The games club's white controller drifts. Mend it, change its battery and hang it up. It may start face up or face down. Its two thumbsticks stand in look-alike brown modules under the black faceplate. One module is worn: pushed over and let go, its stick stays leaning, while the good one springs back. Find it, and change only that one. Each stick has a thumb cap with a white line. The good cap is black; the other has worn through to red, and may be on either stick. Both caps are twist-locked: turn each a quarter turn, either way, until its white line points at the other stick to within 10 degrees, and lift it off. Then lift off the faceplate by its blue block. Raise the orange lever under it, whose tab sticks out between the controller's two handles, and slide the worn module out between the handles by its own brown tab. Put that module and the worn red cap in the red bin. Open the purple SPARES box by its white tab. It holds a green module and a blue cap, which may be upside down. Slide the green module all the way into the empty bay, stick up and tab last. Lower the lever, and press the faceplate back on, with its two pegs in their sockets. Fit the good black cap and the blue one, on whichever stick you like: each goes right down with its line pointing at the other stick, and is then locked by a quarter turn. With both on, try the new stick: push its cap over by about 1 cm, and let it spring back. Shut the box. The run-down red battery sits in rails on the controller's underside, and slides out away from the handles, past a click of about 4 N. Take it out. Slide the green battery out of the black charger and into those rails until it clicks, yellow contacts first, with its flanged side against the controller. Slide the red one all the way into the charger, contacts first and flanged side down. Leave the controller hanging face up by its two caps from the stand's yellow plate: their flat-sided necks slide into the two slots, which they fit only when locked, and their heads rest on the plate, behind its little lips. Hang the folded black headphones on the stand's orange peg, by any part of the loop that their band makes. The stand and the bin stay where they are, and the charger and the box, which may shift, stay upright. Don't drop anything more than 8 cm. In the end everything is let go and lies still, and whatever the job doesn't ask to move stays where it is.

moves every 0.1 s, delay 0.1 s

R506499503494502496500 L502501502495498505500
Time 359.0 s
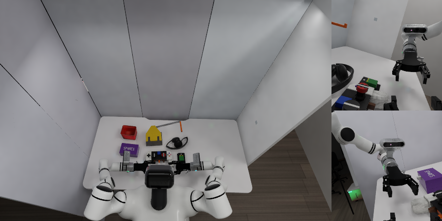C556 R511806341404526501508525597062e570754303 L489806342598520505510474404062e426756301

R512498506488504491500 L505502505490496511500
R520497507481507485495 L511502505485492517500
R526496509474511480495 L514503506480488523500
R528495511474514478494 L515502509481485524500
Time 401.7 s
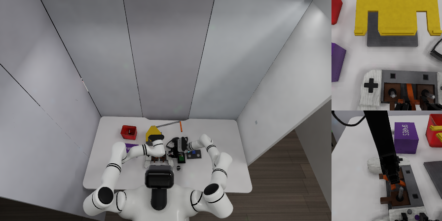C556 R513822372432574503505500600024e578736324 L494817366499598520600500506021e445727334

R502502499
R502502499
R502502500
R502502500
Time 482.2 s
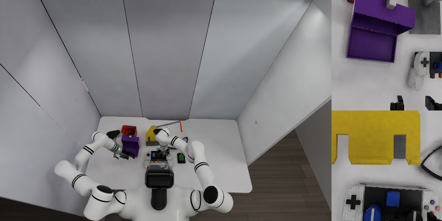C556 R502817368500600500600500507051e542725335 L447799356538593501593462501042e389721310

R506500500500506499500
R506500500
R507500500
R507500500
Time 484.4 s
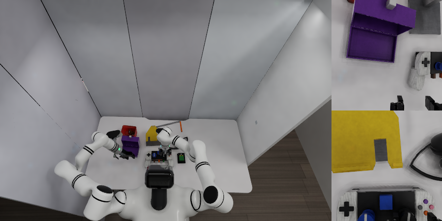C556 R505817369501600500600499500052e544724336 L447799356538593501593462501042e389721310

R492500498
R494501498
R496501499
R496500499
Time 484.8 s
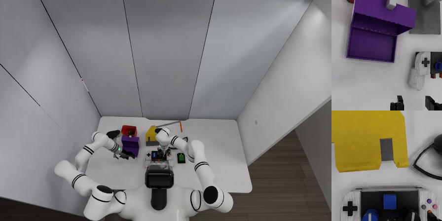C556 R503817369501600500600499500052e542723335 L447799356538593501593462501042e389721310

R496500499
R497500498
R498500499
hold
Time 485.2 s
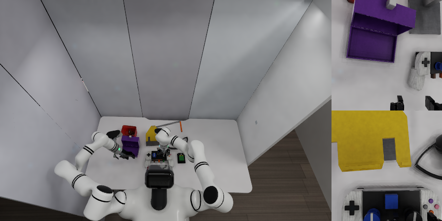C556 R502817368501600500600499501052e542723335 L447799356538593501593462501042e389721310

hold
hold
hold
R500491499 L498500513503501502495
R501481500 L497501525506501504495
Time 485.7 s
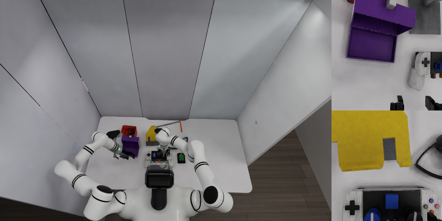C556 R502816368501600500600499501052e544723335 L447799357537593501593463500041e390721311

R519479498500500505500 L496500544510500508487
R536480495500500508500 L494500556513501510490
R559486492499503509500 L495499563516502511484
R563486491500503512500 L495500562515501511489
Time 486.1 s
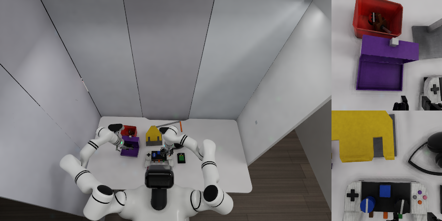C556 R509808365491600499600509503052e561723335 L444800376526595516597475495027e395720318

R568488489499503512500 L496499562514502511485
R568488489499503512500 L496499562514502512490e529506522
R562489488500503511500e558503454 L498503553512501510491e529509517
R557490488499503510500e544502455 L500508543510501508500
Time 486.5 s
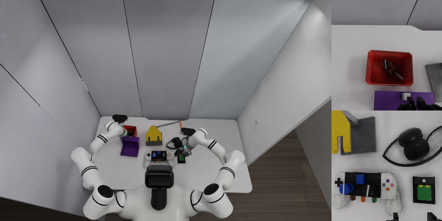C556 R533802361471596500596529503052e591725322 L440800402510593535599493490007e405720326

R540495488498502506500 L501517524505501505495
R527497492499502503500 L504523509
R511498496 L503524498
R506500498 L502520496
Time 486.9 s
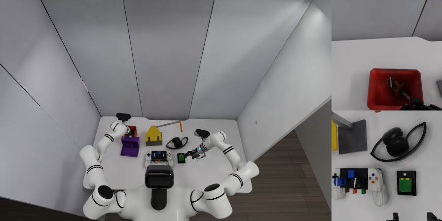C556 R546799357463593500593537501052e602725311 L440806410505591541599500489000e412723329

L499513490
L498506485
L497499482
L495497480
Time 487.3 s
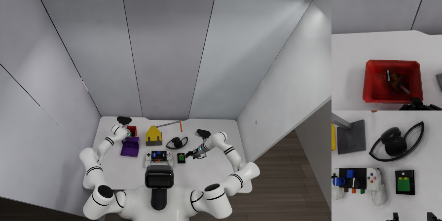C556 R547799357463593500593537501052e603725310 L441810406506591541599499489000e410727326

L494498478498500501500
L494500478
L495500478e490507488
L495501477498500501500e491508487
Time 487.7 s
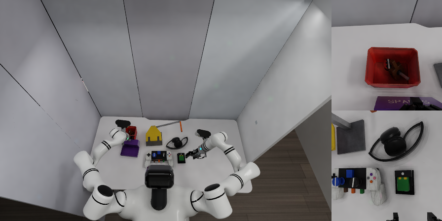C556 R547799357463593500593537501052e603725310 L440809398505591540599499489000e404727322

L495504477
L496505478498500501500
L495507479
L496508479498500501500
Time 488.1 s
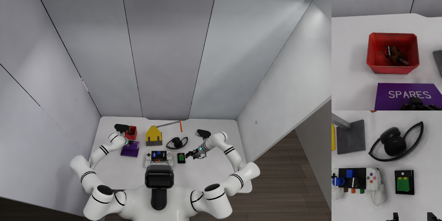C556 R547799357463593500593537501052e603725310 L439810389505592538599500489000e400730317

L496511480
L496512481498500500500
L497514482
L498515484498500500500
